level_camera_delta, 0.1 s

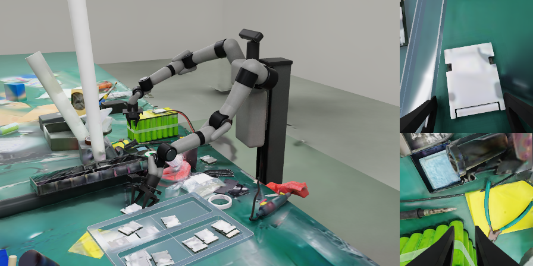R -353 698 2006, -3 100 1, -98 -3 -19, 22. L -241 814 1389, -45 79 -42, -67 2 75, 72. Camera 828, 0 34 94, 100 0 0

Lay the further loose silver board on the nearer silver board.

R500500500500500500502 L496499504501501501501
